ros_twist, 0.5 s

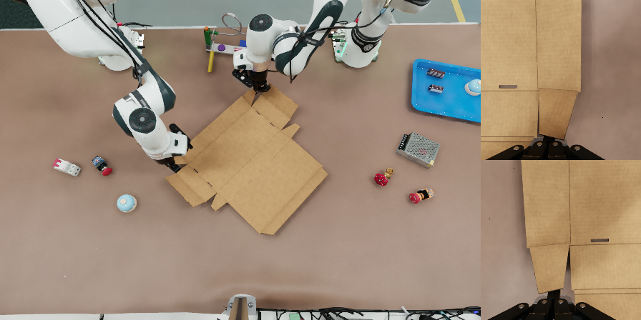R 526 -244 46, 1 -1 -100, 71 71 0, 1. L 199 76 40, 1 -1 -100, -70 -72 0, 0. Camera 875 20 1044, -35 -1 -94, 0 100 -1

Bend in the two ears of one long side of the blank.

right_twist: {linear: {x: -0.014, y: 0.036, z: 0.061}, angular: {x: 0.01, y: 0.00, z: 0.04}}
right_gripper: {position: 0.000}
left_twist: {linear: {x: 0.038, y: -0.012, z: 0.061}, angular: {x: 0.01, y: -0.01, z: 0.00}}
left_gripper: {position: 0.000}
